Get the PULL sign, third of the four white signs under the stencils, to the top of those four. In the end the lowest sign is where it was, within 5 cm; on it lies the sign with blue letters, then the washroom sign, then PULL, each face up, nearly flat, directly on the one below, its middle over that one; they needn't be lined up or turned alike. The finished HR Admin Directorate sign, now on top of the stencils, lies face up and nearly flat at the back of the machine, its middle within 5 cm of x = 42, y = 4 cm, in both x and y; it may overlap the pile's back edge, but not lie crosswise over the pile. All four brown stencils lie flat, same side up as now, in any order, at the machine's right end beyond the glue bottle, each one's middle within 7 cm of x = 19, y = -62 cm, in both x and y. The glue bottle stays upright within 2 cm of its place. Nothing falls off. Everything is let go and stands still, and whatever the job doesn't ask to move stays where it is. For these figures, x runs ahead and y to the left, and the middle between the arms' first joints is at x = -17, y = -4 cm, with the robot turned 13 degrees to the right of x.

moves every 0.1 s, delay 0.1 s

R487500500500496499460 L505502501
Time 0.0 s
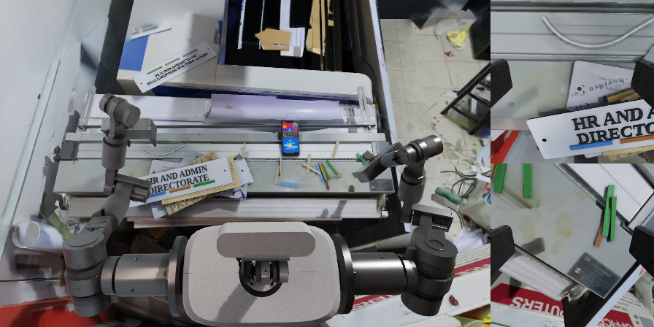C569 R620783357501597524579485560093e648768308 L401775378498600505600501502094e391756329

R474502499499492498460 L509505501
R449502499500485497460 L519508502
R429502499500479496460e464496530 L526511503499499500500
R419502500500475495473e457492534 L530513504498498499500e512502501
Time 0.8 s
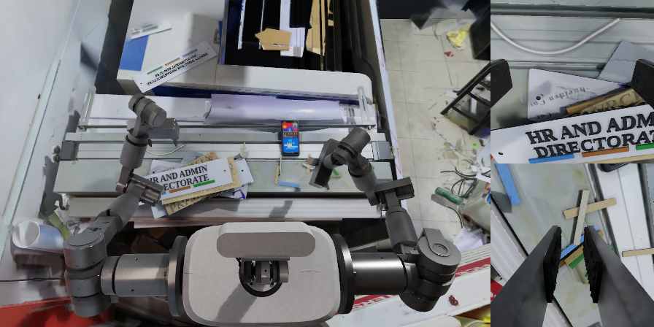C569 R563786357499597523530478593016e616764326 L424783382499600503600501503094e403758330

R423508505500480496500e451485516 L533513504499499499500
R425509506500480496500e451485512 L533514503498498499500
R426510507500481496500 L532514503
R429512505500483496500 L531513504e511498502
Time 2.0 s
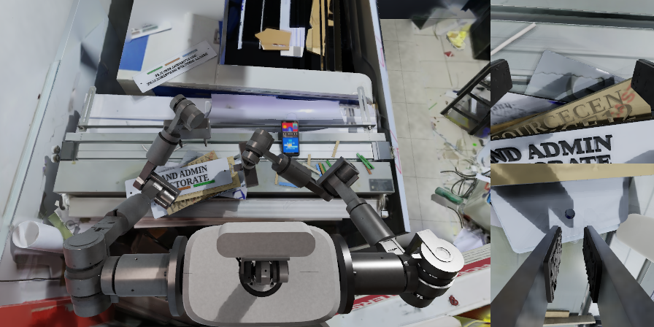C569 R504801362496597523482477596016e575756327 L448792385499600501600501505094e416757332

hold
hold
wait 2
R500504500 L500508500
R499509500 L500515499499499499500
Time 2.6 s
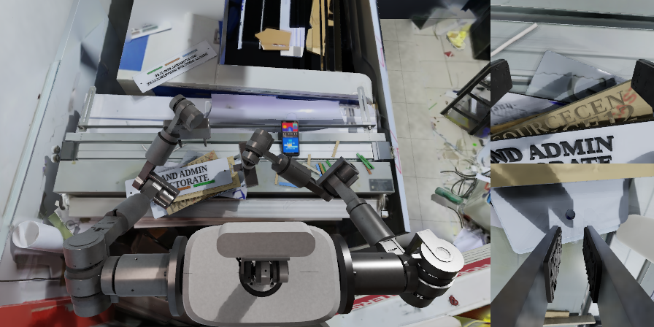C569 R504801361496597523482476596016e575756327 L449794385500600501600500506094e415758331

R499509500 L500523497
R500508500500501499500 L501528497
R500506500 L500522497
R500504500 L500515497
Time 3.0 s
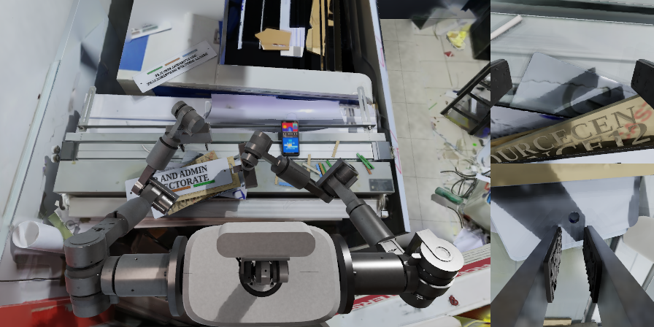C569 R504805361497597523483477596016e575757326 L449804384501600500600499507094e413761328

R500502500e498504495 L500508498e494501499
Re498504495 Le494499502
hold
hold
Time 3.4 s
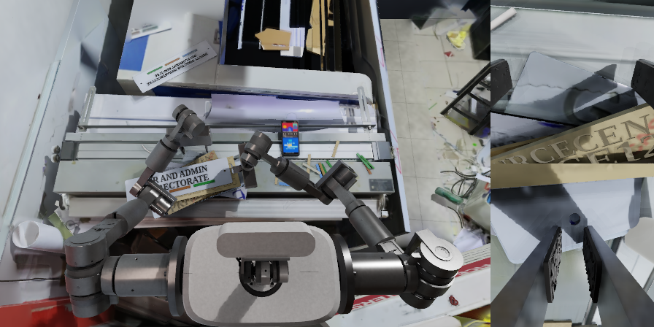C569 R503805361497597523483477596016e574758325 L449806384500600500600500507094e412762327

hold
L502500498
R501501499 L504500495
L506500490
L508501487
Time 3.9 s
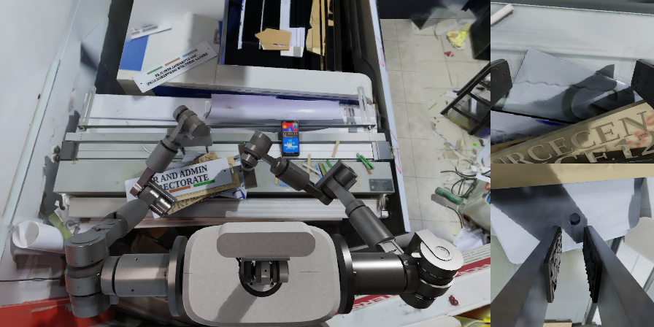C569 R503805361497597524483476596016e574758325 L450805382500600500600500507094e413763326

L509501487
L509501487
L508501487
L508501487e499503497
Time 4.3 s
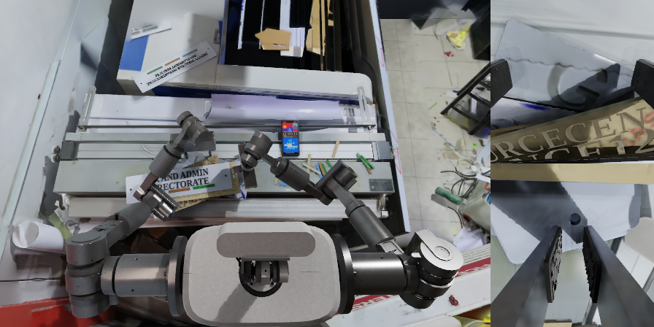C569 R503805361497597524483476596016e574758325 L454806376500600500600500508094e414766323

L507501488e497502498
L506500489
L506500489
L506501489
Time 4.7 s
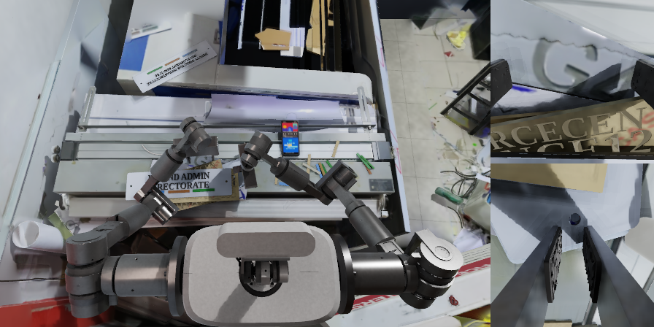C569 R503805361497597524483476596016e574758325 L457806372500600500600500508094e415767322

L505501491
Re497503496 L504500493
R501494498e497502497 L502496498e496497505
R503487496 L500493502e495493508
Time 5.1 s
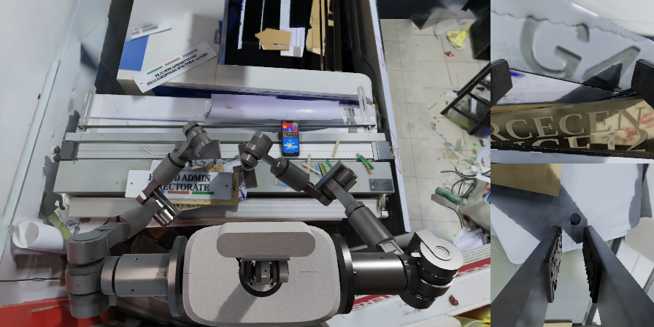C569 R504805361497597523483477596016e575759324 L459806368500600500600500507094e416767321

R505479492501498504540 L498480505
R506473488503496508540 L498468506
R505478486506493516526 L484464503501499495500
R502484482508490523506 L470465499502497490500
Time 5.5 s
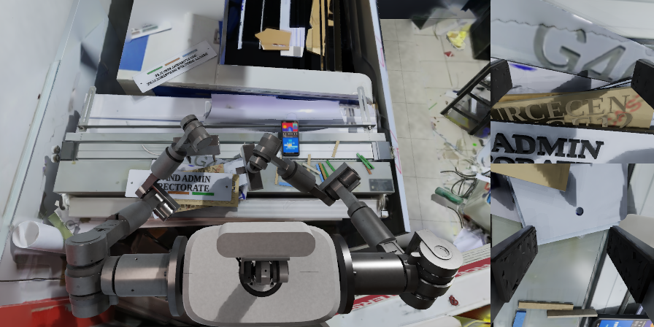C569 R505794356482594528480469593060e584764321 L456794370504600500600496507094e412765324

R503489480509489526500 L450475493503495485500
R504491480511488527500 L436483489504494481500e438516473
R504495476514487523500 L429488486504494480500e506521470
R504498473517486519500 L427488486504494479500
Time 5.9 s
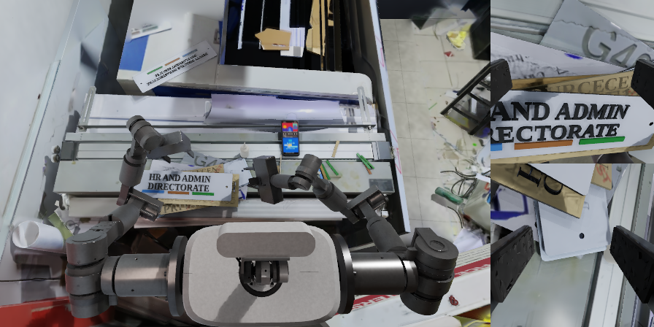C569 R505789347442573535479445581061e611778306 L430784369527596509595472512094e401768319

R503502468522485514500 L427491477501491474500e519500495
R503506464526486511500 L425488479503491474500e466495499
R503507462527486510500e560504440 L428486486505492477500
R503507462527486509500e554497446 L430486487505493478500
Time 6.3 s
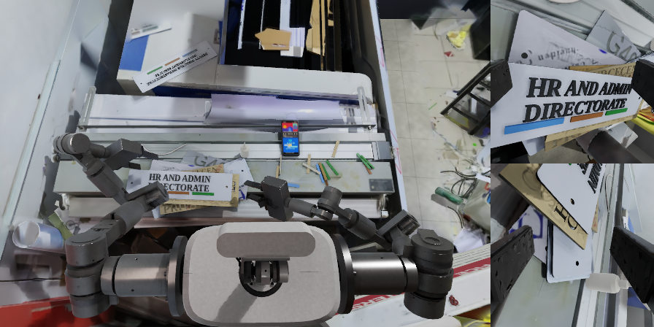C569 R505789332421544542478415547061e638783285 L400780360559579517576439520094e401769314

R503506463525487508500 L442494478507491478500
R503506465524487508500 L455502471509488478500e462515461
R501504475518490506500 L473513461511485477500e482529443
R501504484512494503500e512496492 L485520452513483477500
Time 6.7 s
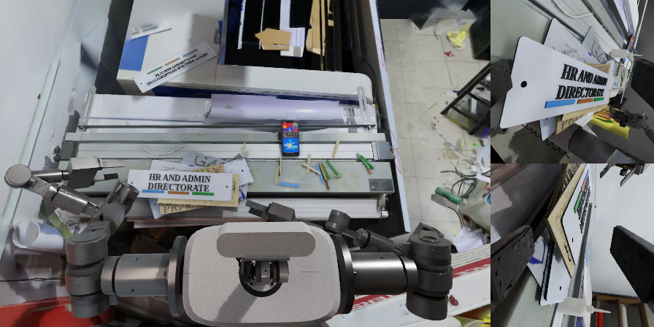C569 R506792317409521537483402512061e655780273 L380780347577551539547414520094e387773302

R501501493506498502500e504500491 L490523451512483477500
L492522453511483478500e516526436
L494516465508487485500e512521440
L496512476505492491500
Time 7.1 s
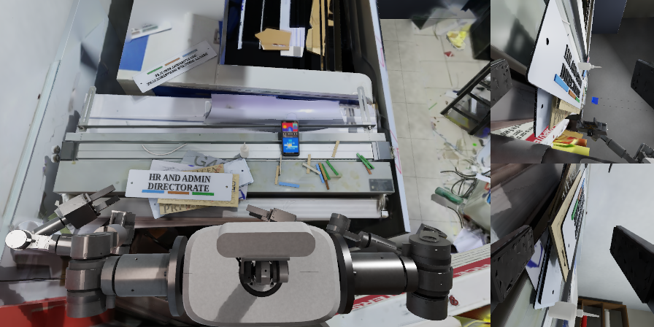C569 R506792316408517536484401506061e657779272 L377789329576519563514402512094e391783281

L498505489503497495500
L500501497e500502491
Le500501493
hold
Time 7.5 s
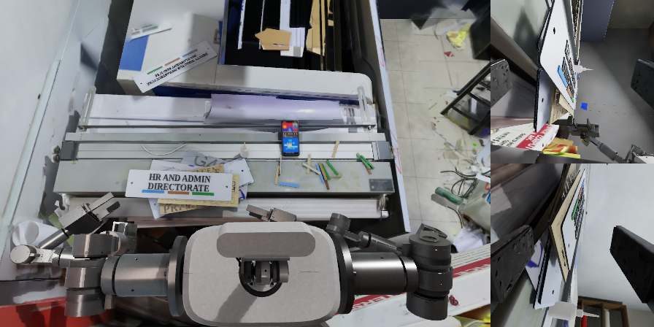C569 R506792316408517536484401506061e657779272 L377790326574514565510401509094e393785273

hold
hold
L503500503
L506500506
L512501511e512504490
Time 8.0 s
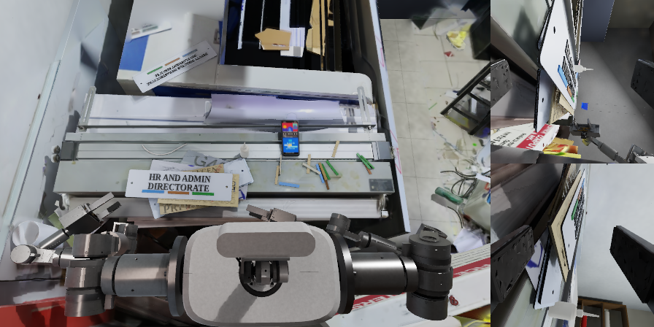C569 R506792316408517536484401506061e657779272 L378790327575513565510401509094e395786273

L516501515e516505489
L519501515500499499500
L520501517
L520501517
